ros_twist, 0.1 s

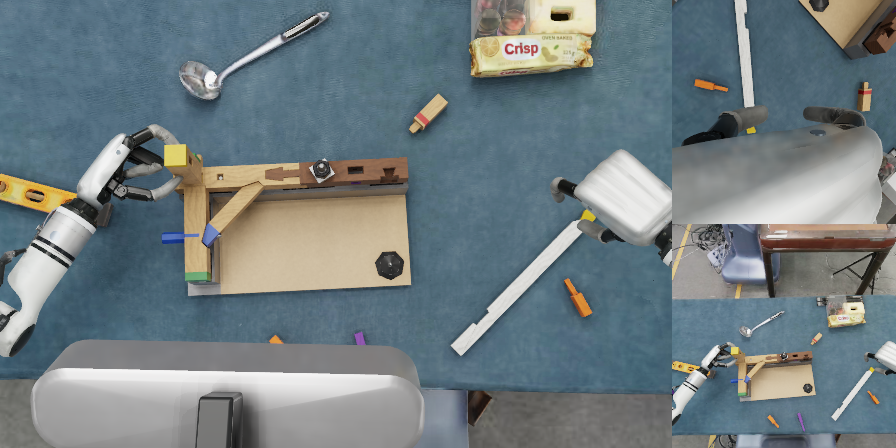R 386 -354 216, -2 28 -96, 72 67 18, 37, tips 4 97 120, -9 129 148, -17 78 93, -35 75 87, -51 83 81. L 456 178 170, 4 -100 0, 100 4 -1, 27, tips -2 90 120, 19 116 149, 18 81 75, 34 84 74, 51 87 68. Camera 226 -42 1136, 15 0 -99, 0 -100 0

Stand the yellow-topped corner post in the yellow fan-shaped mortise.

right_twist: {linear: {x: -0.003, y: 0.001, z: -0.008}, angular: {x: 0.00, y: 0.00, z: 0.00}}
right_gripper: {position: 0.042}
right_thumb: {thumb_x: 0.000, thumb_y: 0.000, thumb_z: 0.000}
right_index: {index_x: 0.000, index_y: 0.000, index_z: 0.000}
right_middle: {middle_x: 0.000, middle_y: 0.000, middle_z: 0.000}
right_ring: {ring_x: 0.000, ring_y: 0.000, ring_z: 0.000}
right_little: {little_x: 0.000, little_y: 0.000, little_z: 0.000}
left_twist: {linear: {x: -0.005, y: -0.006, z: -0.002}, angular: {x: -0.01, y: -0.02, z: -0.01}}
left_gripper: {position: 0.000}
left_thumb: {thumb_x: 0.000, thumb_y: 0.000, thumb_z: 0.000}
left_index: {index_x: 0.000, index_y: 0.000, index_z: 0.000}
left_middle: {middle_x: 0.000, middle_y: 0.000, middle_z: 0.000}
left_ring: {ring_x: 0.000, ring_y: 0.000, ring_z: 0.000}
left_little: {little_x: 0.000, little_y: 0.000, little_z: 0.000}
